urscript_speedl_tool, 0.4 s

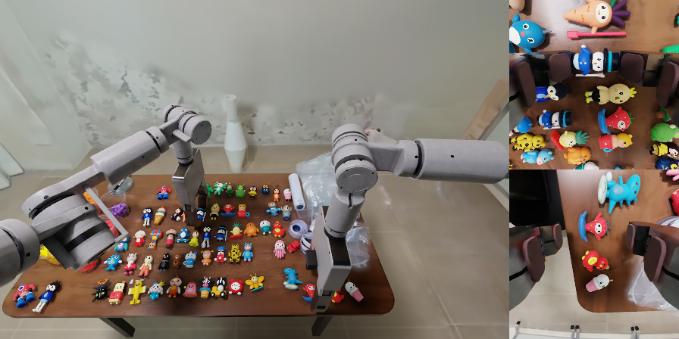R 170 733 287, 0 100 0, 8 0 100, 101. L -219 782 579, 0 100 0, 17 0 99, 42. Base. Camera 796, 0 68 73, 100 1 0

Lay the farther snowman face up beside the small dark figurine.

speedl(in_tool([0.000, 0.000, 0.000, 0.00, 0.00, 0.00]), a=5) # right
rq_move(0) # right
speedl(in_tool([0.002, -0.005, -0.001, 0.01, 0.00, 0.00]), a=5) # left
rq_move(153) # left
set_base([0.000, 0.000, 0.000])
